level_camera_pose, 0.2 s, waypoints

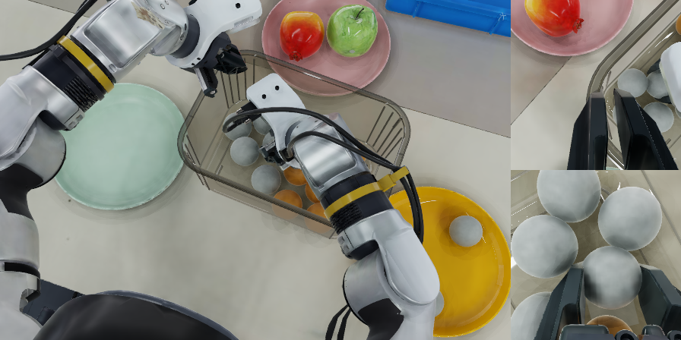R 29 678 304, -28 89 37, 80 0 60, 33. L -17 573 373, 56 80 21, 37 -1 -93, 7. Camera 695, 0 93 37, 100 0 0
R507669326472589537580500560033 L496643343556580521537499407007

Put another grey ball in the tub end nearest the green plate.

R507669326472589537580500560052 L496643343555580521537499407000
